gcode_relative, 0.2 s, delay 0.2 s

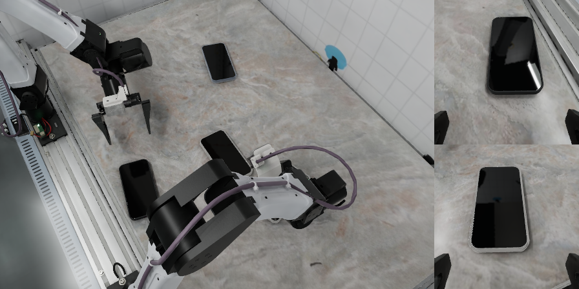R 354 -174 62, 5 82 -57, 100 -6 1, 93. L 164 76 64, -20 -79 -57, -97 25 -1, 93. Camera 69 -465 832, 29 45 -85, 84 -54 0

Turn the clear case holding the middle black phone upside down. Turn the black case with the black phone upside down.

T1 G91 G1 X-0.5 Y0.2 Z-0.6 A-0.2 B0.0 C0.0 S93.0
T2 G91 G1 X-0.7 Y0.3 Z-0.6 A0.0 B0.2 C0.0 S93.0
